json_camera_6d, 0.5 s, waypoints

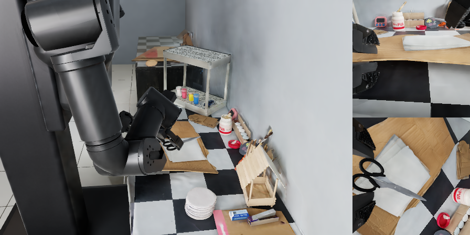R -21 108 1125, 32 53 79, 82 27 -51, 62. L -116 72 1290, 87 39 30, -49 79 37, 17. Camera 700, -1 -88 -47
{"right": {"position": [-0.021, 0.108, 1.125], "rotation": [0.483, -0.805, 0.345, 0.816, 0.272, -0.510], "gripper": 0.062}, "left": {"position": [-0.116, 0.072, 1.290], "rotation": [0.092, 0.470, -0.878, -0.487, 0.791, 0.372], "gripper": 0.017}}

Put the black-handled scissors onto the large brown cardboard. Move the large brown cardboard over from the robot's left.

{"right": {"position": [-0.030, 0.118, 1.157], "rotation": [0.416, -0.826, 0.380, 0.865, 0.230, -0.446], "gripper": 0.048}, "left": {"position": [-0.167, 0.061, 1.278], "rotation": [0.091, 0.461, -0.883, -0.607, 0.728, 0.318], "gripper": 0.020}}
